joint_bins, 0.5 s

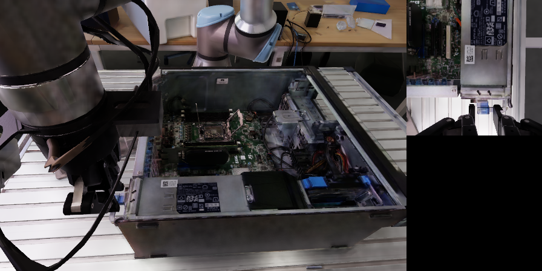R joints 58 -71 90 -110 -90 59, 591 -208 159, 0 0 -100, 100 0 0, 28. Camera 766 -94 464, -69 6 -72, 6 100 3

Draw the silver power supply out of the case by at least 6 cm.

128 129 129 126 128 128 84
